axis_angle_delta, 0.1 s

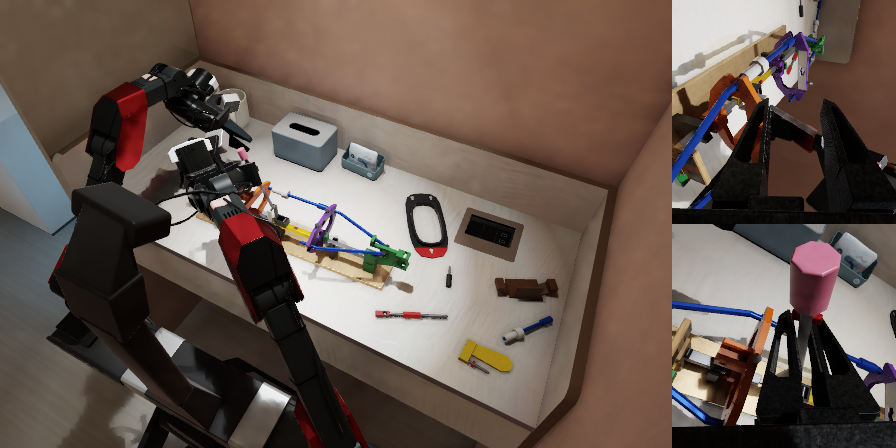R 356 115 194, 89 19 -42, 36 -85 39, 6. L 431 192 181, 16 -90 -40, 1 -40 92, 28. Camera -192 -428 854, 57 35 -74, 52 -85 0

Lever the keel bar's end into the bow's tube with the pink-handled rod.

right position: 0.1 -0.1 0.1; rotation: -0.47 -0.36 -0.80 0.3; gripper: 0.0
left position: 0.0 0.0 0.0; rotation: 0.17 -0.91 -0.38 0.1; gripper: 2.8
